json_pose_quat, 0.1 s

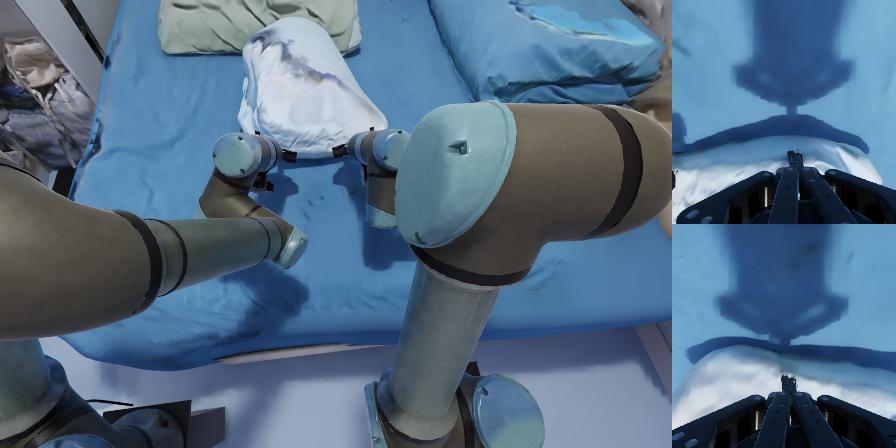R 653 -169 60, 65 14 -75, -21 98 0, 0. L 637 20 74, 62 -19 -76, 29 96 0, 0. Camera 84 -18 759, 43 -12 -89, -12 -99 7
{"right": {"position": [0.653, -0.169, 0.060], "rotation": [0.353, -0.098, 0.930, 0.037], "gripper": 0.000}, "left": {"position": [0.637, 0.020, 0.074], "rotation": [0.343, 0.139, 0.928, -0.050], "gripper": 0.000}}

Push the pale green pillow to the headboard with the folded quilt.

{"right": {"position": [0.670, -0.167, 0.060], "rotation": [0.361, -0.098, 0.926, 0.039]}, "left": {"position": [0.653, 0.022, 0.074], "rotation": [0.351, 0.134, 0.925, -0.052]}}
